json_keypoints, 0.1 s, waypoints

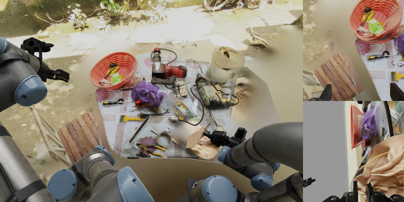R 274 -313 148, 48 87 -12, -6 -10 -99, 16. L 370 366 417, 45 -1 -89, 1 -100 1, 87. Camera -105 -34 973, 57 0 -82, 3 -100 1
{"right": {"points": [217.0, -418.0, 162.4, 275.4, -311.7, 166.2, 273.3, -315.3, 130.7]}, "left": {"points": [315.8, 366.8, 523.8, 370.0, 312.2, 417.3, 369.1, 419.4, 415.9]}}

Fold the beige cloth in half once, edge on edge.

{"right": {"points": [206.6, -429.2, 158.5, 264.6, -323.6, 157.4, 263.6, -325.2, 137.5]}}
